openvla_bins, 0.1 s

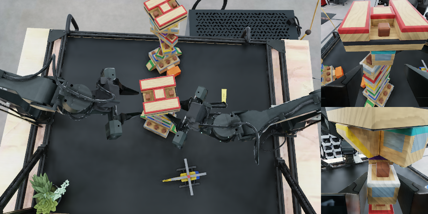R 21 3 749, -89 -38 26, 44 -86 25, 31. L -69 -10 705, 88 -1 47, 15 95 -27, 56. Camera 959, 0 -28 -96

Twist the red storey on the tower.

128 128 128 128 128 128 0 127 128 128 128 128 128 185
